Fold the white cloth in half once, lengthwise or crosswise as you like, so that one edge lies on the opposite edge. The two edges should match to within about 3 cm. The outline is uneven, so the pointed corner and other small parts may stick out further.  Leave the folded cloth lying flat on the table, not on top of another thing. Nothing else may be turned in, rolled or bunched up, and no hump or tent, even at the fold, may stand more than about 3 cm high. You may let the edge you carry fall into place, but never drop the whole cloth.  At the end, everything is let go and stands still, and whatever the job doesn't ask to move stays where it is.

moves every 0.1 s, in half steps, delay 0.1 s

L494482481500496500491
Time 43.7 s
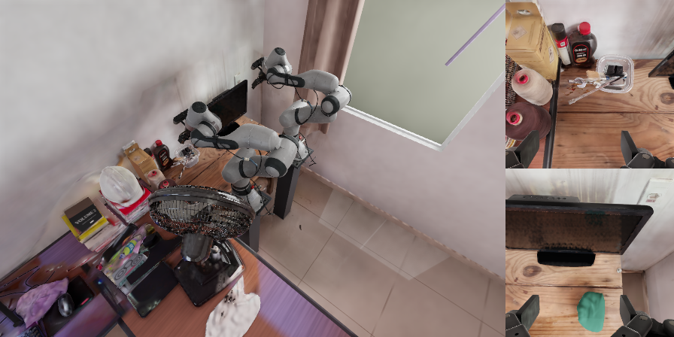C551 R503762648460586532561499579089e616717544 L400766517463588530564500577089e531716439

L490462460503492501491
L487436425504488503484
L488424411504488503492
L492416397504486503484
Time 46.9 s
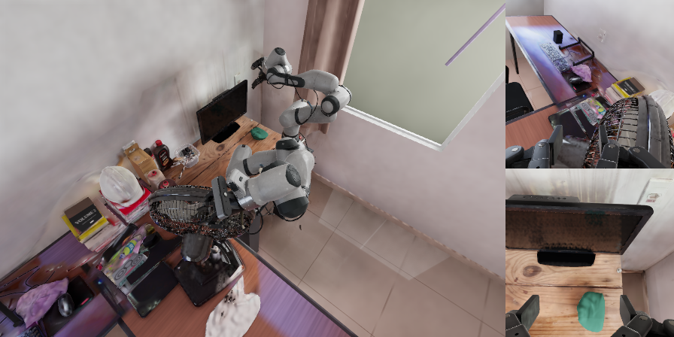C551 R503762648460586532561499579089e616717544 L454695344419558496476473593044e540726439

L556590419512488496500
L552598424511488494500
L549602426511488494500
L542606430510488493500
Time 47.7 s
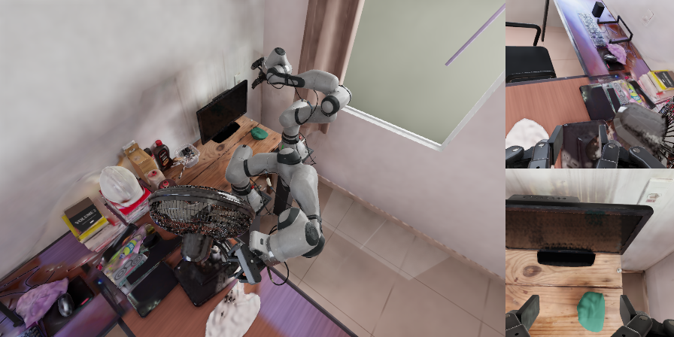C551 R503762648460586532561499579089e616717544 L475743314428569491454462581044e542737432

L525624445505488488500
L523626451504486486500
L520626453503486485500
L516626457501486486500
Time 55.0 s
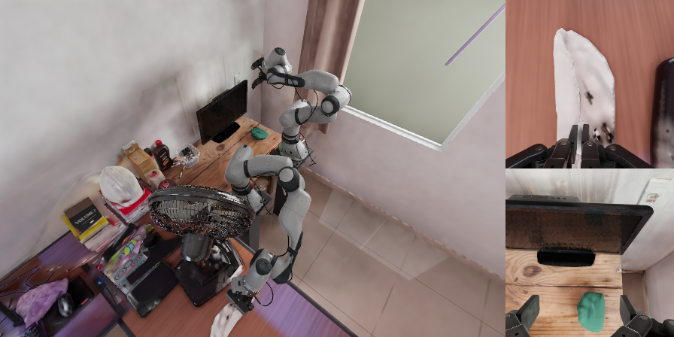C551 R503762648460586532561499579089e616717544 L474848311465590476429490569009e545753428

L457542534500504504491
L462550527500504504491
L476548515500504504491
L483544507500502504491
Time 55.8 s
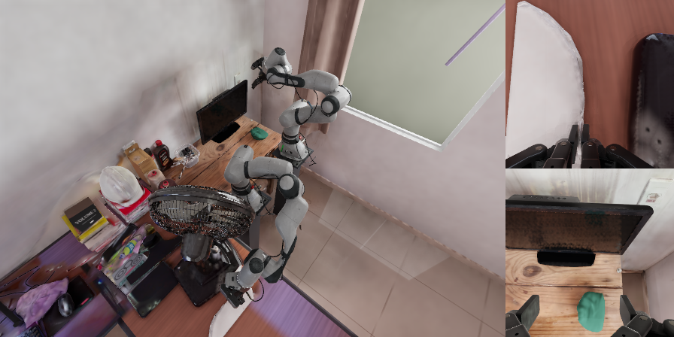C551 R503762648460586532561499579089e616717544 L465865319460589479432486572009e545760426

L501494493
L499494494
L500494496
L500496496
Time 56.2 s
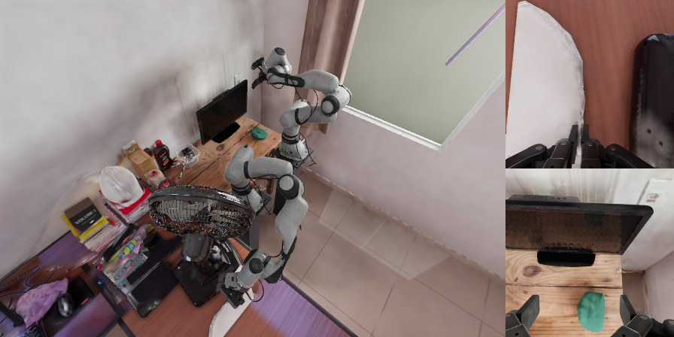C551 R503762648460586532561499579089e616717544 L465864319460589479432486572009e545760426

L501500497
hold
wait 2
L500500500500502500522
L500500500500502500522
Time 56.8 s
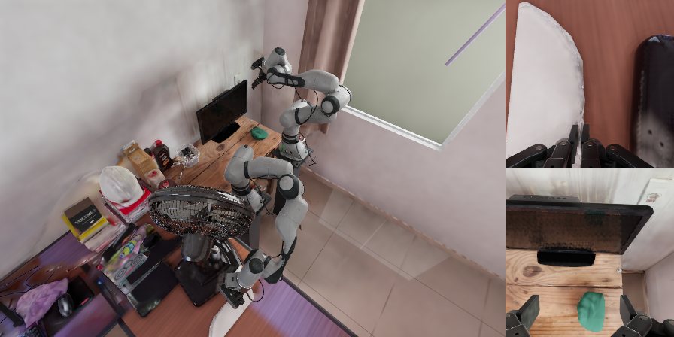C551 R503762648460586532561499579089e616717544 L465864318460589479432487572013e545760426

L500500500500500500522
L501500502500500500514
L501500502500500500505
hold
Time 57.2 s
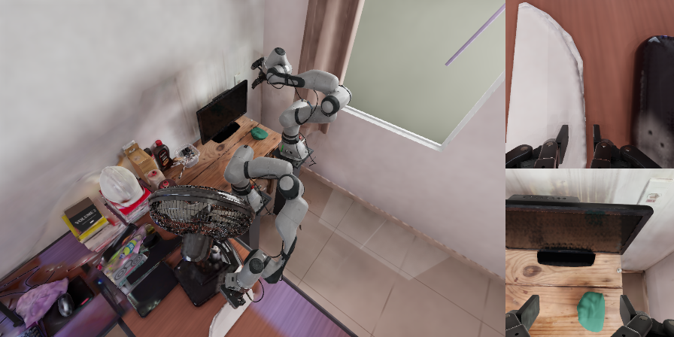C551 R503762648460586532561499579089e616717544 L465864318460589479432487572032e545760426

hold
hold
hold
hold
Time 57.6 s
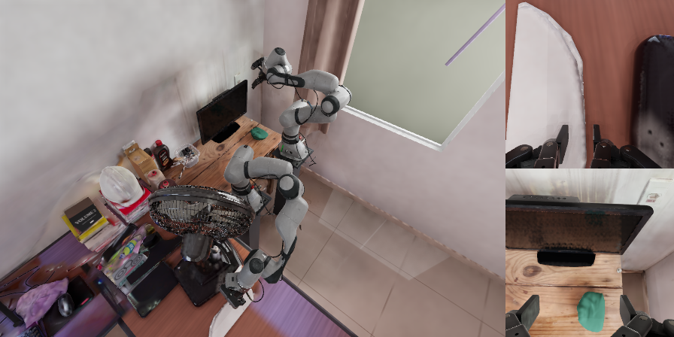C551 R503762648460586532561499579089e616717544 L465864318460589479432487572032e545760426

hold
hold
L505486502
L514472504
L531450506
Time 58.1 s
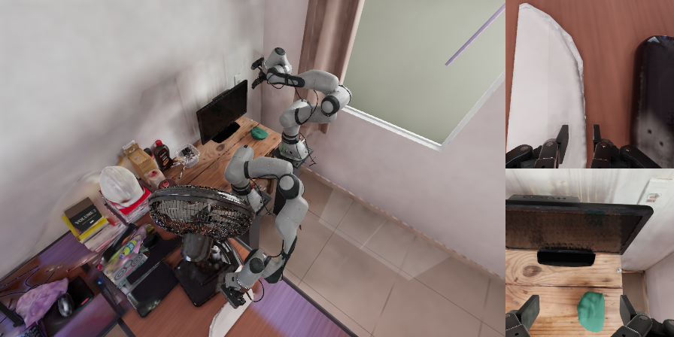C551 R503762648460586532561499579089e616717544 L466862318460589478432487572032e546758428

L542438507
L554434496
L561436487
L565444476
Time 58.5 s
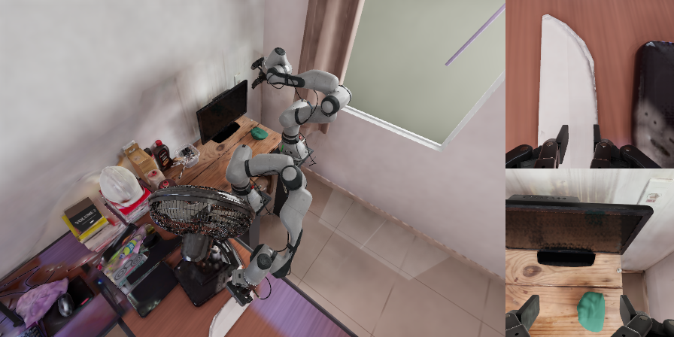C551 R503762648460586532561499579089e616717544 L477849317460589478432487572032e549754434

L566450471
L554464473
L541474475
L517488489
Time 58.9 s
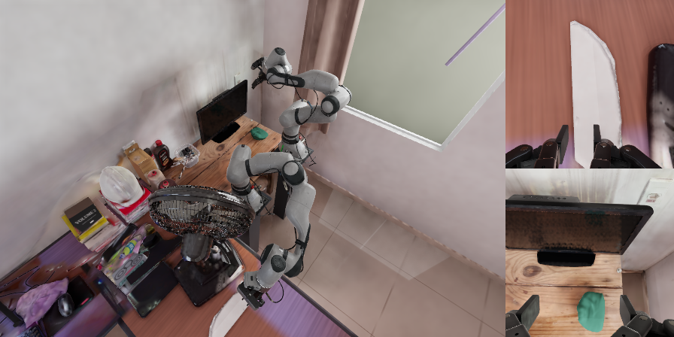C551 R503762648460586532561499579089e616717544 L489841312461589478432487572032e550752437

L502496495
L493502499
hold
hold
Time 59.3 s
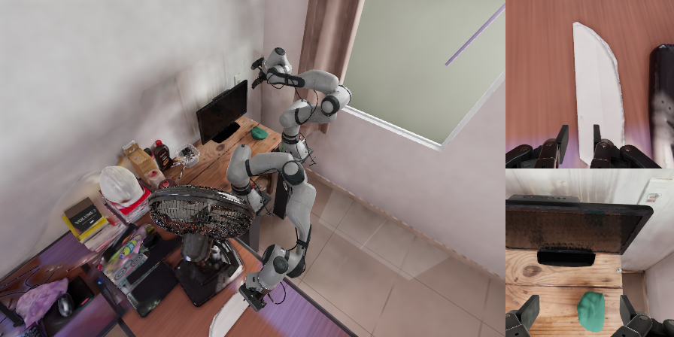C551 R503762648460586532561499579089e616717544 L490840312460589479432487572032e550752437

hold
hold
hold
hold
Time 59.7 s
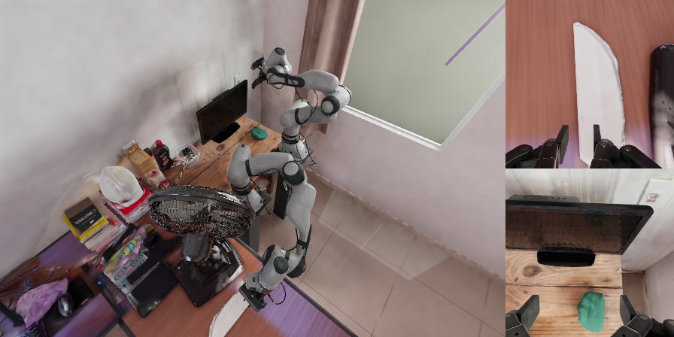C551 R503762648460586532561499579089e616717544 L490840311460589479432487572032e550752437

hold
hold
hold
hold
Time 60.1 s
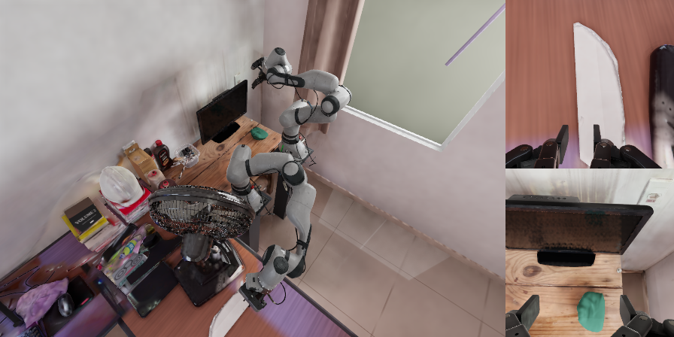C551 R503762648460586532561499579089e616717544 L490840311460589479432487572031e550752437

hold
hold
hold
hold
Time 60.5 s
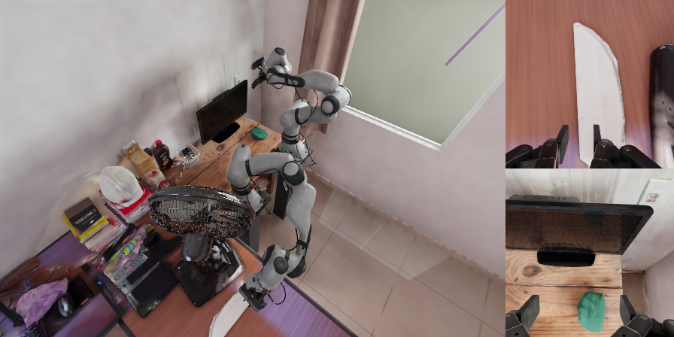C551 R503762648460586532561499579089e616717544 L490840311460589479432487572031e550752437

hold
hold
hold
hold
